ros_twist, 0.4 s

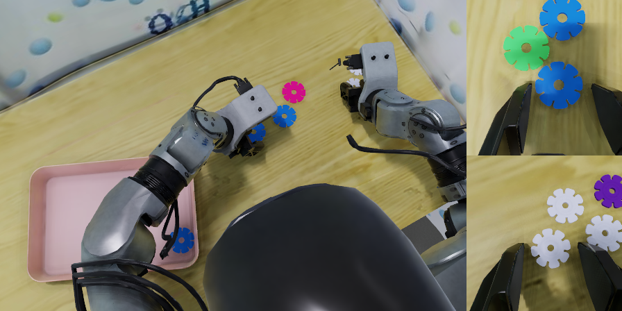R 303 -281 11, 61 -18 -77, -30 -95 -2, 41. L 296 -75 13, 6 -56 -83, -99 -13 1, 51. Camera 87 48 713, 25 -11 -96, -39 -92 0

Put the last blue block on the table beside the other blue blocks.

right_twist: {linear: {x: -0.004, y: 0.001, z: 0.017}, angular: {x: 0.00, y: 0.00, z: 0.00}}
right_gripper: {position: 0.041}
left_twist: {linear: {x: -0.020, y: 0.035, z: 0.032}, angular: {x: 0.00, y: -0.02, z: -0.14}}
left_gripper: {position: 0.051}
